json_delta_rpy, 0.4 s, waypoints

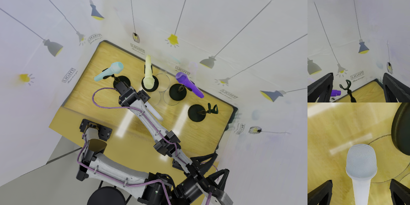R 261 96 72, 14 -11 -98, 89 -42 17, 72. L 132 -253 429, 85 -53 -1, -52 -82 -22, 63. Camera 205 -8 856, 9 4 -99, 35 -94 0

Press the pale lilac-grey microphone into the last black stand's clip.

{"right": {"position": {"x": 6.7, "y": -2.9, "z": -49.9}, "rotation": {"roll": 1.5, "pitch": -0.7, "yaw": 0.5}, "grip": 0.82}}
